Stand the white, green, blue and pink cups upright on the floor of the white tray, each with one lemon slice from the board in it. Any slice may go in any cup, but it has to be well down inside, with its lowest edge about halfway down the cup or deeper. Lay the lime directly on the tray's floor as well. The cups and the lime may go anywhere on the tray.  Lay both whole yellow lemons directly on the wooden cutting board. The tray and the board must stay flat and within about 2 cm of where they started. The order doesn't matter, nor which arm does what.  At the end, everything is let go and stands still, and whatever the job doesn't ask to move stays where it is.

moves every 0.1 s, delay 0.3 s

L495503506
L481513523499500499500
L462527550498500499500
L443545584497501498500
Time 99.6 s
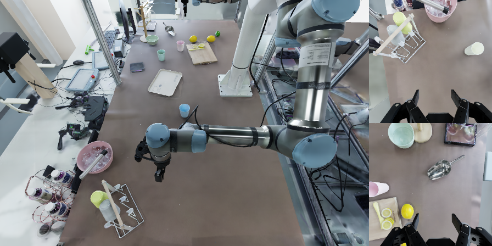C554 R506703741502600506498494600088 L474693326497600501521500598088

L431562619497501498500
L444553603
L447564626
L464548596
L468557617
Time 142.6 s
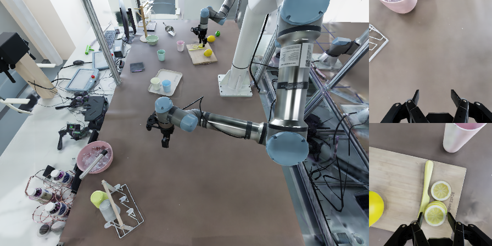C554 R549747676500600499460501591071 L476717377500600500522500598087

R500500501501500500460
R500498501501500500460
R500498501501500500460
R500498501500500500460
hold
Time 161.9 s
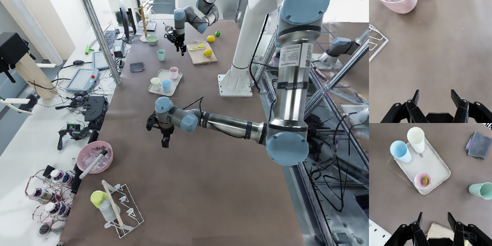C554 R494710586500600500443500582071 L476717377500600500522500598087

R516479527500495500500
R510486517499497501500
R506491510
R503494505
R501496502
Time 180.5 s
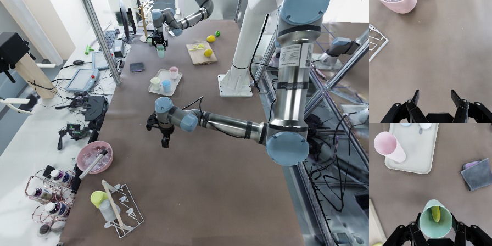C554 R448727620500600500401500516077 L476717377500600500522500598087

R501501497
R501501498
hold
hold
hold
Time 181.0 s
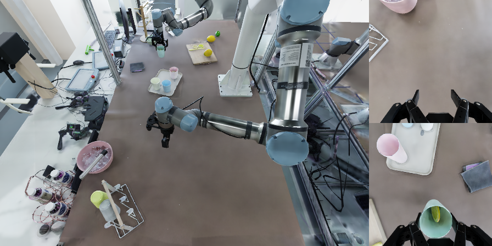C554 R449726619500600500401500514077 L476717377500600500522500598087

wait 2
R501506470500492500490
R509517401500474500490
R523525332500457500490
R522522346500461500490
R520516380500470500490
R523512396500474500490
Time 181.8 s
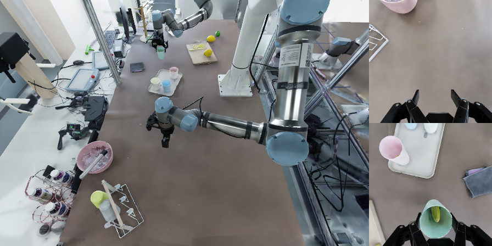C554 R449728610500600500400500507077 L476717377500600500522500598087

R517507432500483500490
R512505453500488500490
R508503473500493500490
R504502487500497500490
R502501494
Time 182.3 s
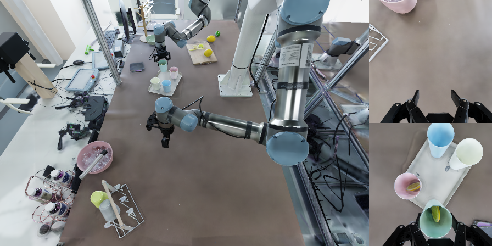C554 R455733573500600500403500474077 L476717377500600500522500598087

R501500498
hold
hold
hold
hold
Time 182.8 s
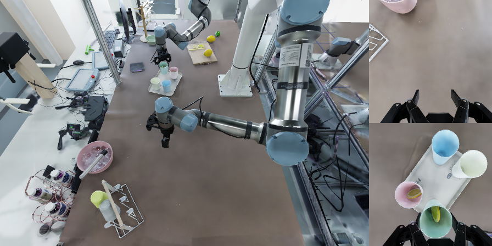C554 R457733568500600500405500470077 L476717377500600500522500598087

R500503501500495500490
R500506501500490500490
R500510501500490500490
R500514501500492500490
R500515501500495500490
R500515501
R500513501
R500511500
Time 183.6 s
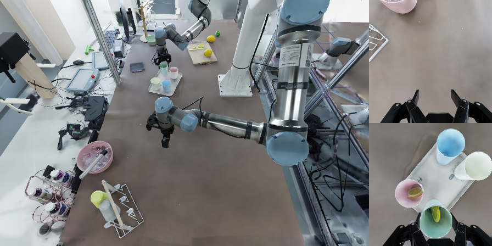C554 R457735568500600500407500463077 L476717377500600500522500598087

R500508500
R500506500
R500504500500500500514
R500502500500500500511
R500501500500500500511
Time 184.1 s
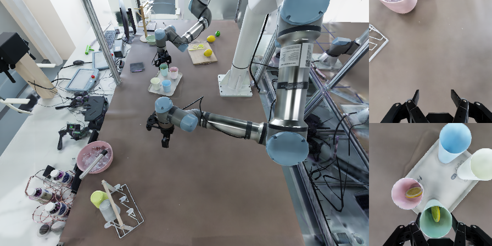C554 R457739568500600500408500462077 L476717377500600500522500598087

R500500499500500500511
R500492499500500500511
R500484499
R502469503500505500483
R503456506500509500483
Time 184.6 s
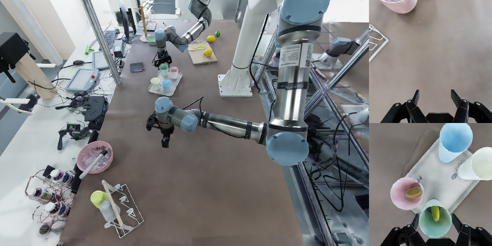C554 R457739568500600500408500462088 L476717377500600500522500598087

R512448522500518500483
R523447537500524500490
R532448550500529500492
R538449558500532500500
R541450563500534500500
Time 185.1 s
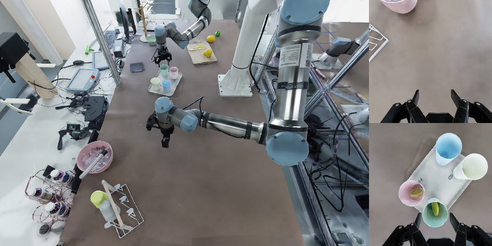C554 R458730569500600500405500468075 L476717377500600500522500598087

R532462550500527500500
R533463551500527500500
R532465549500528500500
R534463551500530500500
R532466548500530500500
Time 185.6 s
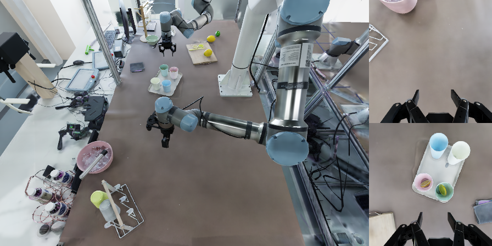C554 R468715584500600500400500498071 L476717377500600500522500598087

R529469543500528500500
R522476534500522500500
R517482526500517500500
R511488517500511500500
R506493511500507500500
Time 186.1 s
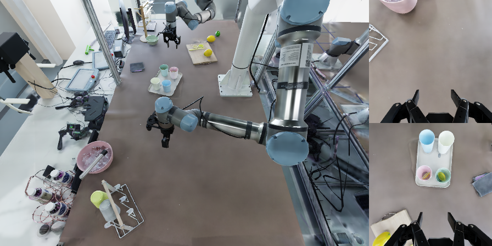C554 R478705598500600500404500527071 L476717377500600500522500598087

R503496507500504500500
R501498505
R501499504
R500499503
R500499503
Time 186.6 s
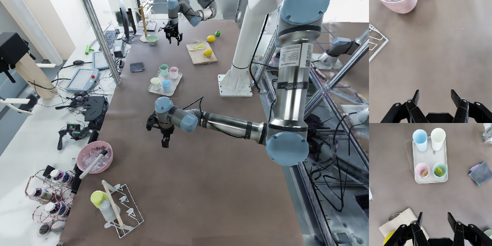C554 R481702602500600500408500538071 L476717377500600500522500598087

hold
hold
hold
hold
hold
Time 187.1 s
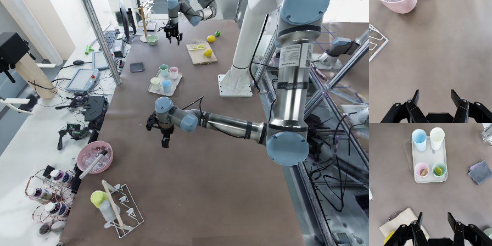C554 R481702603500600500408500539071 L476717377500600500522500598087

hold
R501501500
R502504502500502500500
R503508506500505500500
R505514510500510500500
R508520515500514500500
R510526520500518500500
R513531525500522500500
R516535530500526500500
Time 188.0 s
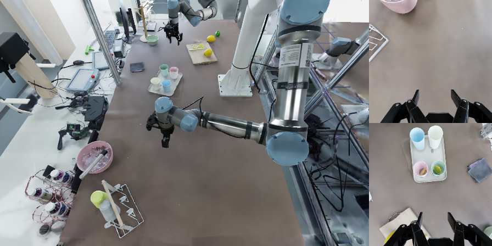C554 R481703605500600500409500542071 L476717377500600500522500598087

R519539535500529499500
R522542540500533499500
R525543544501535499500
R528544547501538500500
R531545550501539500500
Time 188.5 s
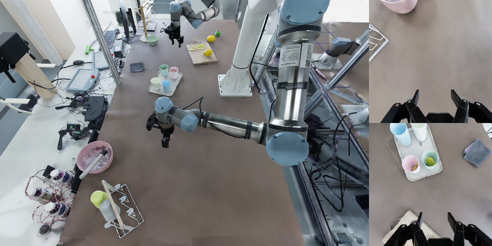C554 R485712613500600500422500562071 L476717377500600500522500598087

R534544553500541500500
R536543555500542500500
R539541557500543500500
R541538558500544500500
R543535559500544500500
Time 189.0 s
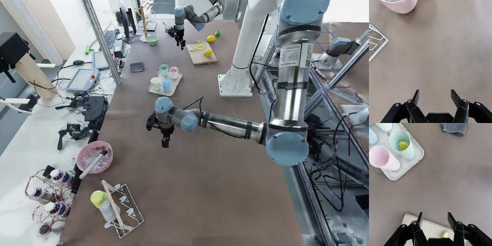C554 R494725627500600500452500588071 L476717377500600500522500598087

R544532559500544500500
R544529558500543500500
R545525557500542500500
R544522556500540500500
R543518553500539500500
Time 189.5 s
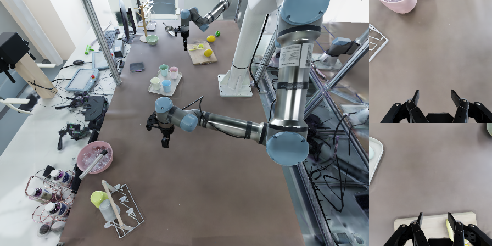C554 R506736644500600500495500600071 L476717377500600500522500598087

R542515551500537500500
R539512547500534500500
R537509543500532500500
R533507539500528500500
R529505534500525500500
